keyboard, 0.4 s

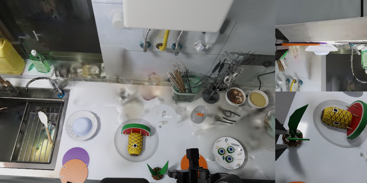R 189 1135 146, -45 85 27, 89 43 15, 19. L -315 1245 100, 27 0 96, 0 -100 0, 4. Camera 1252, 2 89 45, 100 -2 0

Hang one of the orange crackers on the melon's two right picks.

R> a23 r41 w12 i1 e4 j10 z7 L> d15 r53 w10 e2 x4
